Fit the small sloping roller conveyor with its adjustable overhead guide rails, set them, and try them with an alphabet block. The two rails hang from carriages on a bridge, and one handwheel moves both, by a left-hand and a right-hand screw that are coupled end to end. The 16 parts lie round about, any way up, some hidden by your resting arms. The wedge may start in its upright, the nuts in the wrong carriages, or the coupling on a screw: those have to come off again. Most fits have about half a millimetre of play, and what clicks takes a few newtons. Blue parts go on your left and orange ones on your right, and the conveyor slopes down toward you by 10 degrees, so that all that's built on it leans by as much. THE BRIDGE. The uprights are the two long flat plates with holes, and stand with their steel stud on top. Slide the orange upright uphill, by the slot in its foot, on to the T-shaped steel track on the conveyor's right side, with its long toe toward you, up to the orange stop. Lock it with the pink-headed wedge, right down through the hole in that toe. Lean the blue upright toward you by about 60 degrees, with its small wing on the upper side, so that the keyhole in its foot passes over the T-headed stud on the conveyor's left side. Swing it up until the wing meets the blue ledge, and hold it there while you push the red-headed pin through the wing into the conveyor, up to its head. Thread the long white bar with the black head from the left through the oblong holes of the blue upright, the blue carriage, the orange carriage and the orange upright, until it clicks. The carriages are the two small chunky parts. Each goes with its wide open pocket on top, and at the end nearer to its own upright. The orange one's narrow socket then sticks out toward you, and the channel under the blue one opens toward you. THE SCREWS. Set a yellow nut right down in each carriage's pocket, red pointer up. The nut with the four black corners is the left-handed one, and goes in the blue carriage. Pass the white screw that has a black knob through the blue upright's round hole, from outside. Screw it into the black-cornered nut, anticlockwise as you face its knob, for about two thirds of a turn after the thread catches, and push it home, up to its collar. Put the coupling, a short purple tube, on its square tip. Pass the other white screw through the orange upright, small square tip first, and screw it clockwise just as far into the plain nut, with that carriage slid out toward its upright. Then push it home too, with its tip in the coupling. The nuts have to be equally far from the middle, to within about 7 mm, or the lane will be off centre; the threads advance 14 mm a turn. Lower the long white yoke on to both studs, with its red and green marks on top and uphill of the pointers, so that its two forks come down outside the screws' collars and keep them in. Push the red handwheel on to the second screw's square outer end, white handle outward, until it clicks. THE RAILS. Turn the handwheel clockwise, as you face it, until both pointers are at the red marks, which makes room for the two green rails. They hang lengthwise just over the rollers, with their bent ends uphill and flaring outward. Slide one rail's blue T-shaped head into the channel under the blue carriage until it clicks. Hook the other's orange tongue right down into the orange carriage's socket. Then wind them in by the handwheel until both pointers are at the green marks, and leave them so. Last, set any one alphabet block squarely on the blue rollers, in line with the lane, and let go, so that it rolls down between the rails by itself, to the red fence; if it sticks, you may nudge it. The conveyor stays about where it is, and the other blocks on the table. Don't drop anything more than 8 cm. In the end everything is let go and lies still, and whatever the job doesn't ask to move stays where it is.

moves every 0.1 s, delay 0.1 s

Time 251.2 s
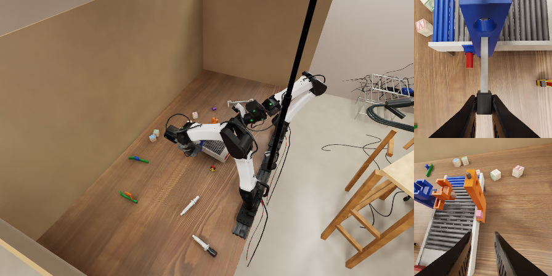C546 R532724502419553524538518591027 L481730459515586550584516448016

R506515497499495498500 L507500511
R504514496499495497500 L507500510
R505515496499495496500 L505500506
R505515496499495496500 L504500505
R505515496499495497500 L505500506
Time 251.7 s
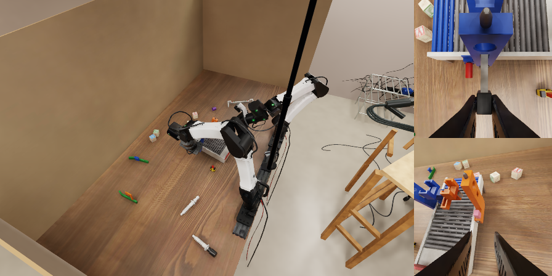C546 R532725502418553523537519591027 L483730462515585550584515448016

R503511496499496498500 L506500508501499501490
R502505497499497499500 L506500508
R501502498 L505500505
L504500503
L503500501
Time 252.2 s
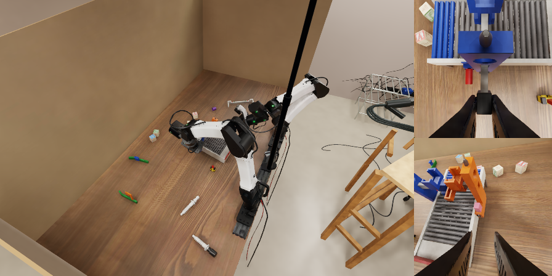C546 R533727501418554519534519592027 L484730465515585551584516449016

hold
hold
hold
hold
hold
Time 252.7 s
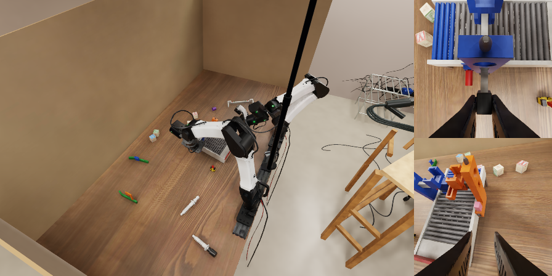C546 R533727501418554519534519592027 L485730465514585551585516449016

hold
hold
hold
hold
hold
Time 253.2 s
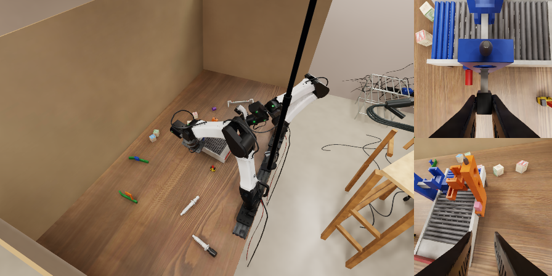C546 R533727501418554519534519592027 L485730465514585551585516449016

hold
L501499502500501500490
L501499504
L501499504
L500499503
L499499502
L499499502
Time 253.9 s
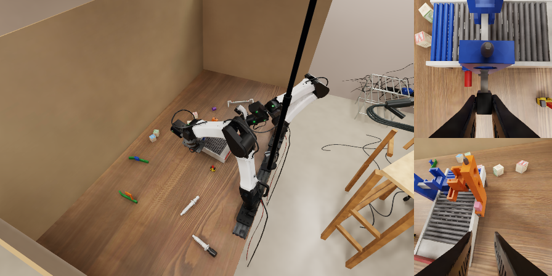C546 R533727501418554519534519592027 L486730466514585550584516449016

L499499502
L499499502
L499499502
L499499502
L498499502
L498499501
L498499501
L499499501
L499499502
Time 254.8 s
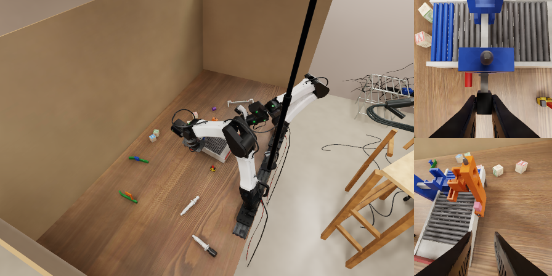C546 R533727501418554519534519592027 L485730466513586550584517449016

hold
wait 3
L500500500
L499500500501500498490
hold
hold
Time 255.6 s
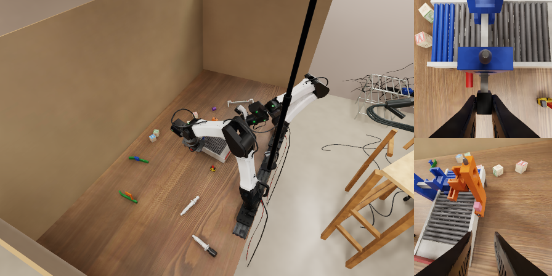C546 R533727501418554519534519592027 L485730467515585550584516448016

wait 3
L502500502
L503500504
L505500506501501501490
L504500505
L506501506
L508501507
L508501507
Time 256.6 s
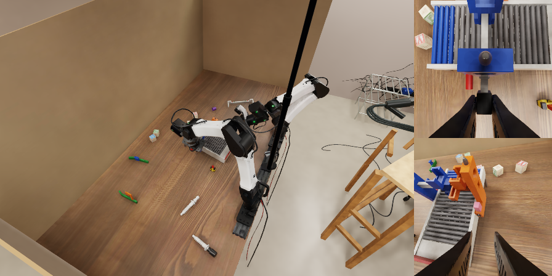C546 R533727501418554519534519592027 L486730468515585550584516448016

L508502507
L507502507500500501490
L508502508
L507502509499500502490
L506502507
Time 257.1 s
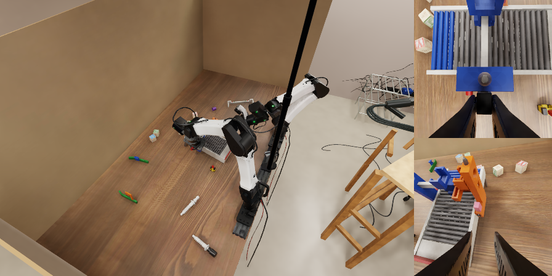C546 R533727501418554519534519592027 L487730470515585550584516448016

L507501507500501501490
L508500507501502500490
L509499508502503500490
L511498509503503499490
L513497511504504498490
L515496512504505498490
L517495514505505497490
L519494516506506497490
L521493518507507496490
L522493519508507496490
L522493519508507496490
L522493518507507496490
L522493518507507496490
L522493519508507496490
L522493518508507496490
L522493518507507496490
L522493518507507496490
L522493519507507496490
R501493506499500498500 L510496509504503498516
R502486511499500497500 L499499499500500500516
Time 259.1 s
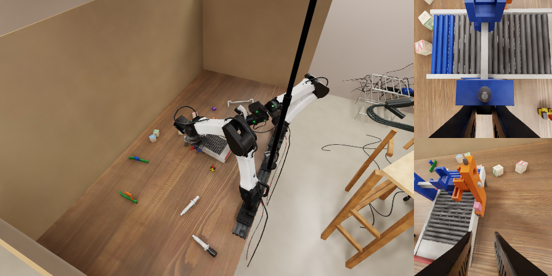C546 R535729503421557521537517592027 L488730471515585551584516448024

R499483508498498498500 L497499498500499501513
R498474511498496498500 L496488491500500503500
R503474520498496493500 L497477486500502504500
R503477519498495493500 L496472485501502505500
R500476517498494494500 L501478477501501505505
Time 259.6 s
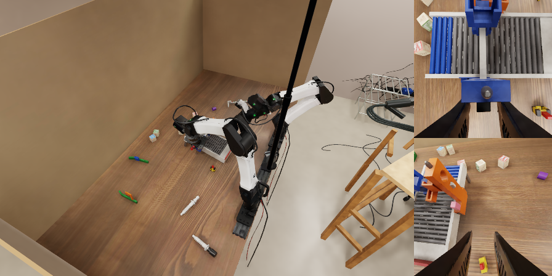C546 R539724515429565525543512589027 L488726469517585550584514448032

R502480519498495492500 L509487468499500502505
R504481524499496491500 L517497459496500499500
R500483515499495494500 L517504465495500498500
R501482516498495495500 L519511466495500498506
R504480522498497494500 L521515464496499497506
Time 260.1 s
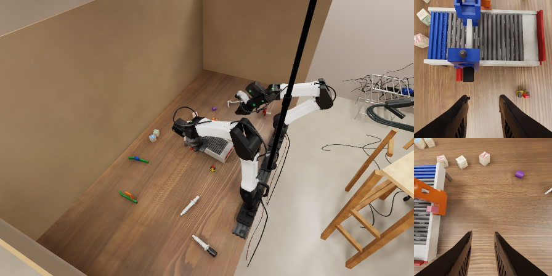C546 R544720527440575528548507587027 L492724457519585549585510449039

R507476529498500493500 L525517458495498496500
R502479519499497496500 L519513468496499498500
R501480519499497497500 L520518472497500498500
R504482521498499496500 L521523473497500497500
R504481523498500496500 L521525473496499497500
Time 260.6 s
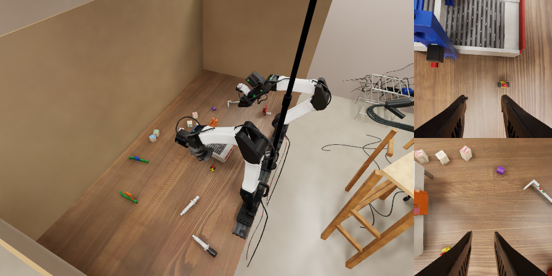C546 R549716538450582530554502584027 L499730447523585547588503452040

R502481520498499497500 L518522477497500498500
R499484513498498499500 L514516482
R498485510498498500500 L511514488498500501500
R499488508498499500500 L509512494
R499487508499499500500 L509512496
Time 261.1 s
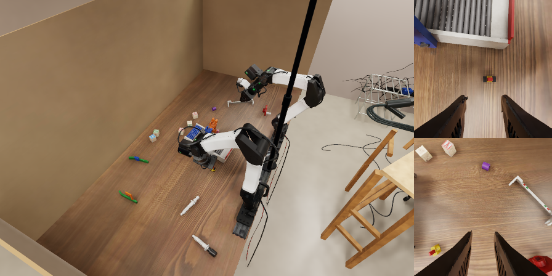C546 R552714545458586529557500582027 L502736443524585546588500453040

R499487507499499501500 L510512496498499500500
R498488506499499501500 L510511496497499499500
R498489506498500501500 L511511496497499499500
R498489506 L511512497497499499500
R498489506498500501500 L512513497497499499500
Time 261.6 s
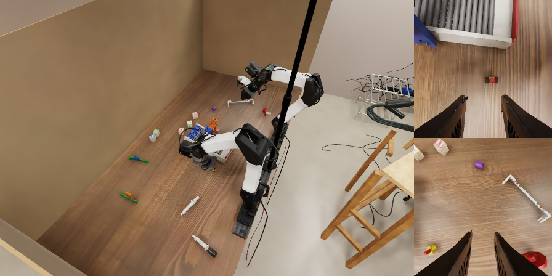C546 R553713548462587530559499580027 L502738443523585547589501454040

R496490503 L512511496497500499500
R494490501499498503500 L511509495497500499500
R495491499499498503500 L510508494497500499500
R495491499499498503500 L510507494497501499500
R494491499499498503500 L509507495497501499500
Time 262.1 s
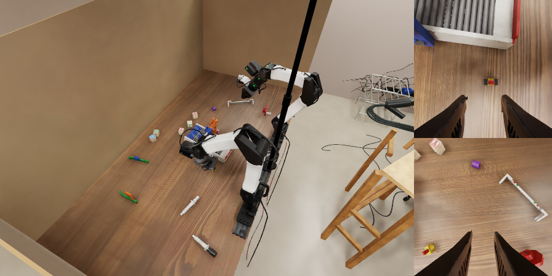C546 R554712549462588530560498580027 L502739443523585547589500455040

R494491499499498503500 L509507495497501499500
R495493499499498503500 L507506495
R497496499 L504503496
R499499499 L501501497
L499500498
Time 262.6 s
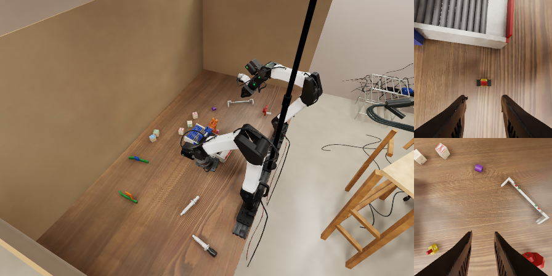C546 R553710549459587528558501581027 L505741443525585546589498454040

hold
hold
hold
hold
hold
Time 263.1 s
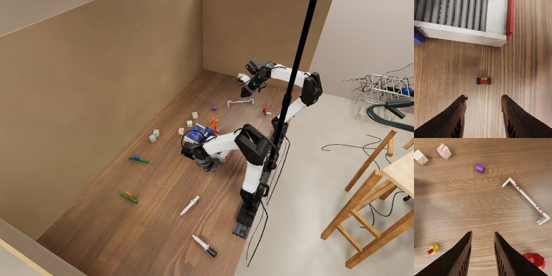C546 R552710549459587528558501581027 L505741442524586545589499454040

hold
L502509503499499499500
L504517505498499498500
L505517503497499497500
L506519503497499496500
L505519503497499496500
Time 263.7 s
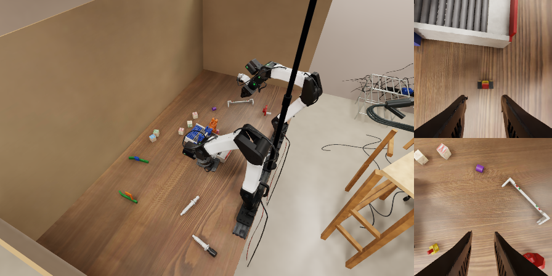C546 R552710549459587528558501581027 L505744444522586545589501454040

L506518502497499496500
L505516501498499496500
L504515502498499496500
L505515502498499496500
L505513501498500496500
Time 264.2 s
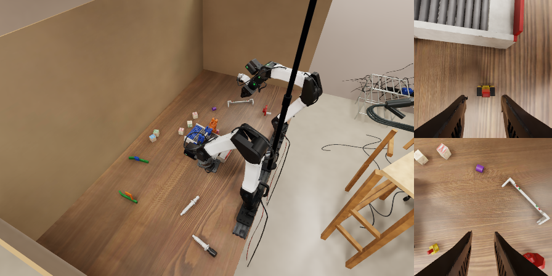C546 R552710549459587528558501581027 L506748446523586545589501454040

L503507500499499497500
L501502501500499498500
L501502501500500498482
L501502501500500498482
L501502501500500499491
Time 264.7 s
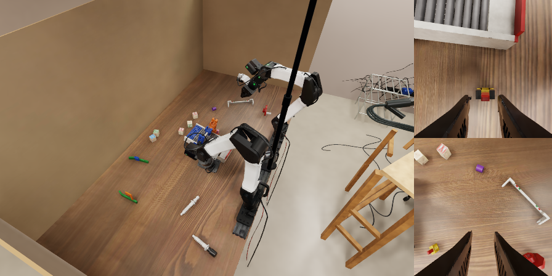C546 R552710549459587528558501581027 L506748446523586545589500454023

L501502501
L501502501
L501502500
L501502500500500498493
L501502500500500498493
L501502500
L501502500
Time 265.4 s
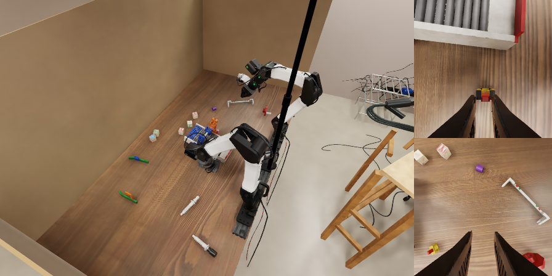C546 R552710549459587528558501581027 L506749446523586545589500454017

hold
hold
L500499501500500500483
L500499501500500500483
L500499501500500500492
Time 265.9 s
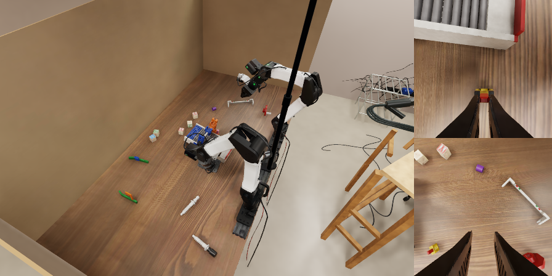C546 R552710549459587528558501581027 L506749446524586544589499454009

L500499501500500500492
L500499501500500500492
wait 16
R496503491496501502500 L497485503501500502492
R492507481492501503500 L494471505502500503492
R491509477490501504500 L491464507503500505492
R487511470487502507500 L491461517504499507492
R486512466485502508500 L495463525503499506492
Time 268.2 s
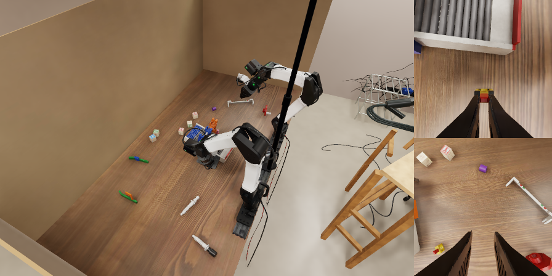C546 R550711544456587523559509580027 L505739450522586546588502453009

R483512463483503510500 L497464529502498504492
R486509472486502508500 L497474518501497503492
R486510469484502508500 L495477519500497504492
R483512465483502509500 L497477522499498504492
R482514461481502509500 L496474528499499504492
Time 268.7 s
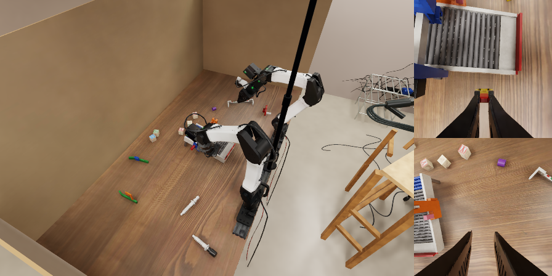C546 R544714534447584511559527576027 L505727462521585548587506452009

R483514460480502508500 L495475528499499504492
R484514460479503507500 L495478527498499504492
R485514459479502507500 L495477527499499504492
R490512469483502505500 L494484518499498504492
R490512467483502505500 L495484518499498504492
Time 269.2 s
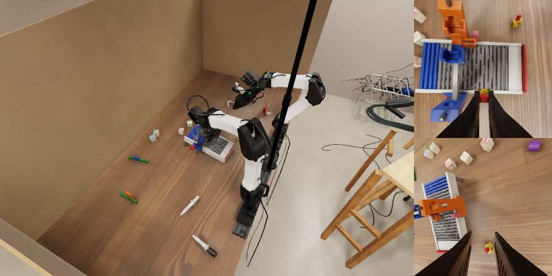C546 R537717522439579498558546567027 L505716474518585550586511450009

R487513464482502506500 L496483520498499503492
R488514461481501505500 L496480524499500504492
R489516458478502505500 L495478525500500505492
R487516455476502506500 L496478525500499505492
R492515461479502503500 L495484520499499504492
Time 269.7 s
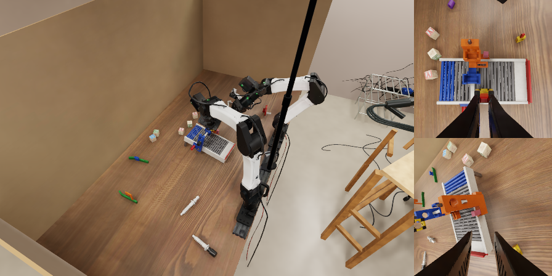C546 R530720511430570486551563558027 L506706484517584551584514448009

R494518460479501501500 L495489515499498503492
R492520459480500502500 L494493511498498503492
R494522462482499500500 L494495509498498503492
R495518469484499500500 L494496508498499503492
R491510474488499503500 L494497506498499503492
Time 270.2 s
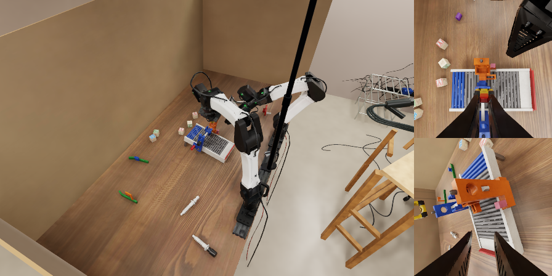C546 R524723499424560473545577544027 L506700490516584552583516447009

R495508481491499502500 L494500504498498503492
R503512487494499497500 L493509500498498502492
R506512491496499496500 L492516497497498502492
R505510491497498497500 L491521496497498501492
R505510492497498497500 L492525494496498500492
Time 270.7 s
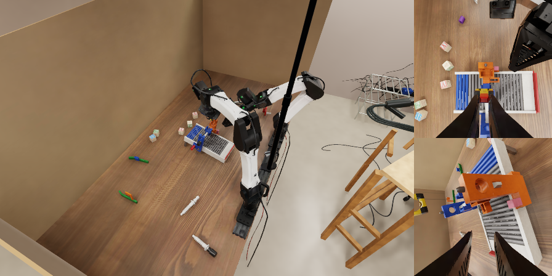C546 R522723495422555471543581539027 L505701492515584552583518447009

R505510492498498497500 L492523493496499501492
R504508494498498498500 L492521493496499501492
R503505496 L491520493496499501492
R501502498 L491520493497498501492
L490521493497498501492
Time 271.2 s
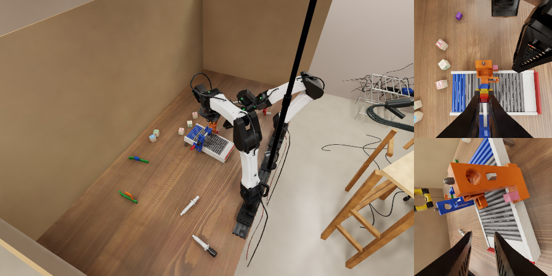C546 R523725494424557468544581539027 L505705492516584552583517447009

L491519492496498501492
L492514492497499501492
L492512493497499501492
L492512493497499501492
L493512493497499501492
L493512493497499501492
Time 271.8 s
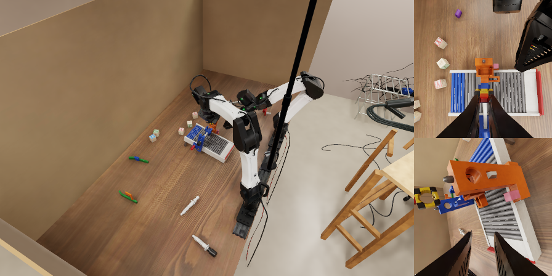C546 R523725494424556468544581539027 L505707491516584551583516447009

L493510495497499501492
L495506497
L497504498
L499503499
L499502499
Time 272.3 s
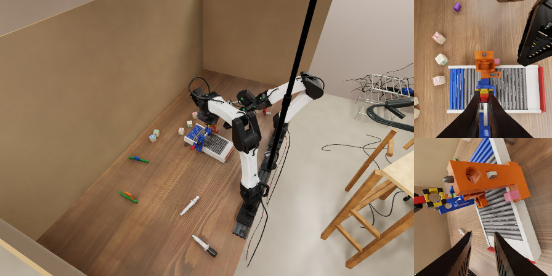C546 R523725494424556468544581539027 L503709490515586549584516447009

hold
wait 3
L500502499501499501492
L500504498
L501505497502499501492
L501501497503499502492
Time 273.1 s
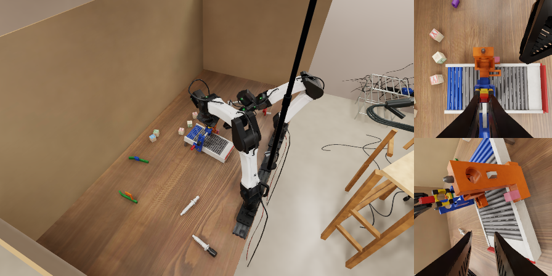C546 R523725494424556468544581539027 L503713490514586549584516448009

L502496497503499502492
L502489497503499502492
L502487497503500502492
L502486497503500502492
L502486497503500502492
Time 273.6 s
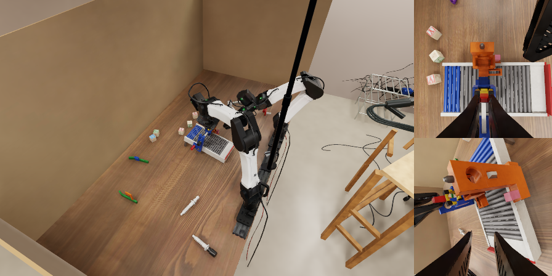C546 R523725494424556468544581539027 L503715490514586549584516448009

L502486497503499502492
L502487498503500502492
L502489500
L501495501
hold
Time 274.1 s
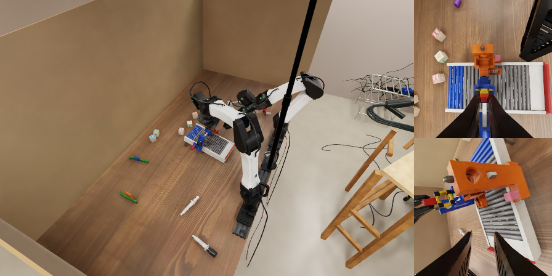C546 R523725494424556468544581539027 L503712489512585551584519449009

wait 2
L501502502500500499492
L501505502500501498492
L501508502
L501510502
L501512501499501497492
L501513500499501497492
L500515501499501497492
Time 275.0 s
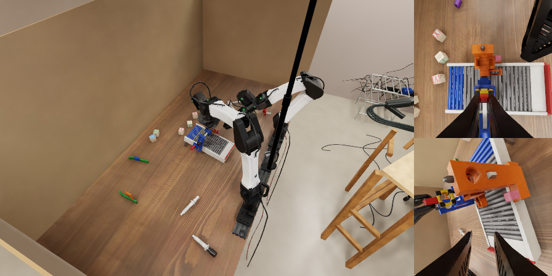C546 R523725494424556468544581539027 L503713489512585552583520449009

L500517501498501497492
L500515501498500497492
L499516501498500497492
L499519501497501497492
L499521501497501496492
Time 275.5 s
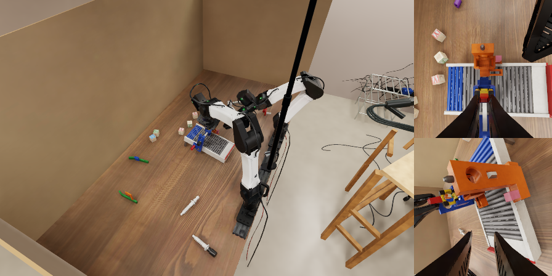C546 R523725494424556468544581539027 L503714489512585552583520449009

L499522501497501496492
L499523499496500496492
L499522498495500497492
L499521498495500497492
L498520498496500497492
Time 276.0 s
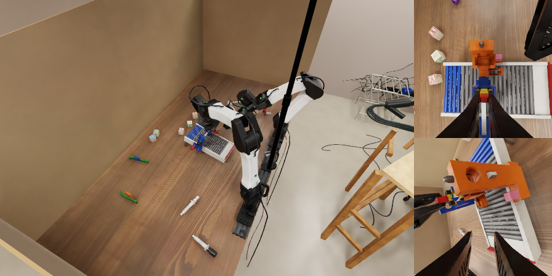C546 R523725494424556468544581539027 L502717490512585551584519449009

L499520498496500497492
L499519498496500497492
L499518498496500497492
L499518498496500497492
L500518498496500497492
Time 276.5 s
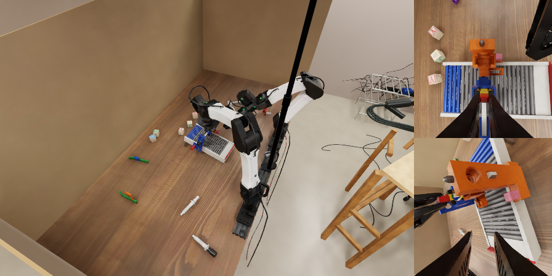C546 R523725494424556468544581539027 L502717490513585551584519449009

L500517498496500498492
L500517497495500498492
L500517497495500498492
L499517497495500498492
L499514496496501499492
L500511495497501499492
L500509494498501499492
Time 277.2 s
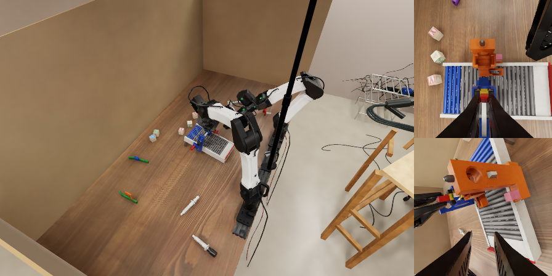C546 R523725494424556468544581539027 L502717490514584552584518448009

L500506493498502499492
L500503493499502500492
L500500492
L500501492499502500492
L499501490
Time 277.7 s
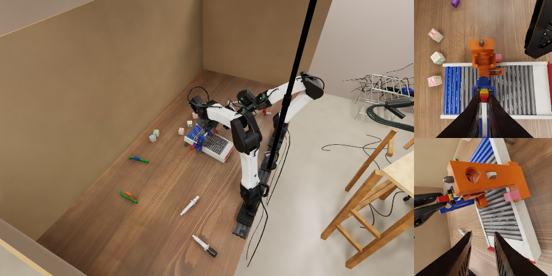C546 R523725494424556468544581539027 L502717489515584553583519447009

L498500488
L498500486
L497500486
L496500485
L496500485
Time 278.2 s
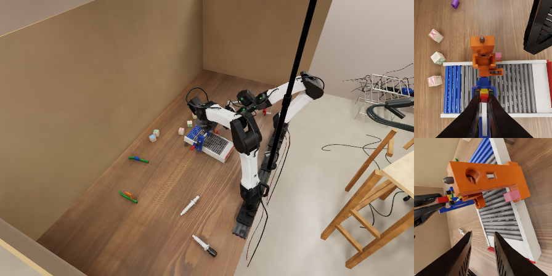C546 R523725494424556468544581539027 L501717487516583554583518447009

L496500484
L496500486
L496499486
L495499486498499501492
L494499484
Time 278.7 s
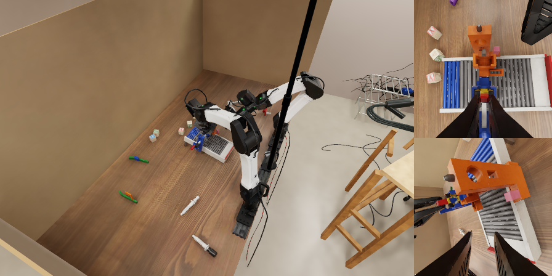C546 R523725494424556468544581539027 L500717485517583553582518446009

L494499485
L494499488498497502492
L493500491498496503492
L495500491497496503492
L495500492497497503492
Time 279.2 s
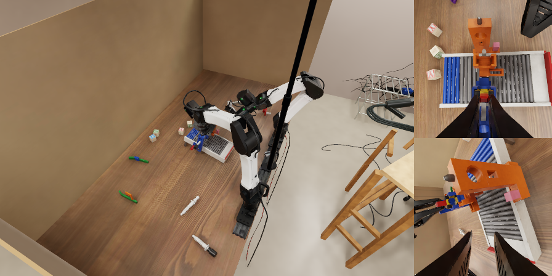C546 R523725494424556468544581539027 L499717483517583553582518446009

L495500492497497502492
L495500492498497502492
L495499493498497502492
L495500492497497502492
L495500493498497502492
L495499494498497502492
L497499495498498502492
L499499498
hold
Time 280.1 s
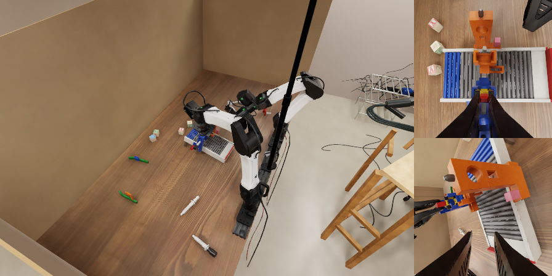C546 R523725494424556468544581539027 L497717481514584552584518448009

hold
L501499502
L501499502
L501499502
R504502506500498500500 L501499501500500500515
R508505512500495500500 L500500500500500500515
R513507520500492501500 L500485496502502501512
